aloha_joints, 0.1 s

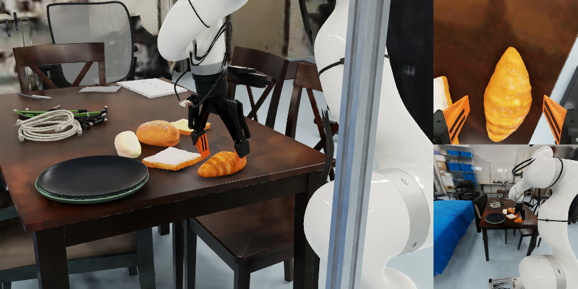R joints -1 -28 -77 -15 -45 78, 623 -73 34, 7 -19 -98, -93 -37 0, 107. Camera -499 533 508, 84 -44 -32, -46 -89 0
[-0.025, -0.489, -1.341, -0.270, -0.790, 1.365, 0.75]

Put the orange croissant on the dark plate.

[-0.032, -0.493, -1.334, -0.272, -0.778, 1.370, 0.76]
